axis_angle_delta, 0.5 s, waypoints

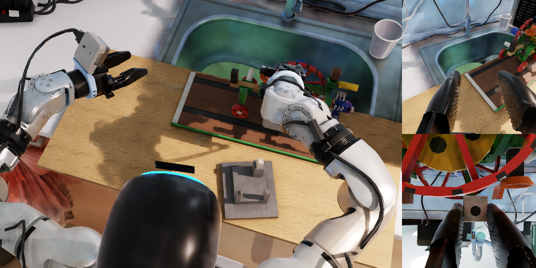R 436 -133 182, 83 -11 -54, 11 99 -3, 24. L 390 160 194, 70 -65 -28, -67 -74 5, 42. Camera -90 -50 860, 47 8 -88, 16 -99 0

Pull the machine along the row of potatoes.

right position: 0.0 -2.6 0.9; rotation: 0.52 -0.85 -0.11 2.2; gripper: 0.0
left position: 0.1 0.0 0.0; rotation: -0.68 0.46 -0.57 0.2; gripper: 4.2
